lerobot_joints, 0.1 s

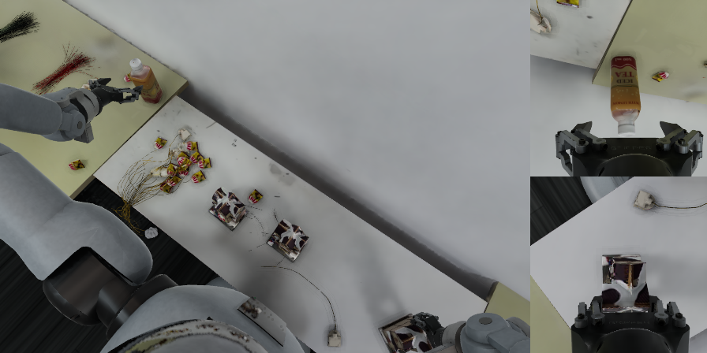R joints -106 -57 23 128 2 4 -20, 270 -331 119, 1 0 -100, 53 85 0, 59. L joints 73 28 39 -101 53 33 -6, 356 716 180, 74 32 -59, -38 92 2, 101. Camera 103 9 1001, 29 22 -93, 60 -80 0
{"right_j1.pos": -105.8, "right_j2.pos": -57.2, "right_j3.pos": 22.6, "right_j4.pos": 128.1, "right_j5.pos": 1.6, "right_j6.pos": 3.9, "right_j7.pos": -20.1, "right_grip.pos": 58, "left_j1.pos": 72.5, "left_j2.pos": 28.2, "left_j3.pos": 39.2, "left_j4.pos": -101.0, "left_j5.pos": 52.7, "left_j6.pos": 33.3, "left_j7.pos": -5.6, "left_grip.pos": 99}

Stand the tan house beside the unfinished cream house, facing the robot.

{"right_j1.pos": -106.9, "right_j2.pos": -57.4, "right_j3.pos": 25.4, "right_j4.pos": 128.2, "right_j5.pos": 7.0, "right_j6.pos": 1.3, "right_j7.pos": -21.7, "right_grip.pos": 51, "left_j1.pos": 72.5, "left_j2.pos": 28.2, "left_j3.pos": 39.2, "left_j4.pos": -101.0, "left_j5.pos": 52.7, "left_j6.pos": 33.3, "left_j7.pos": -5.6, "left_grip.pos": 100}
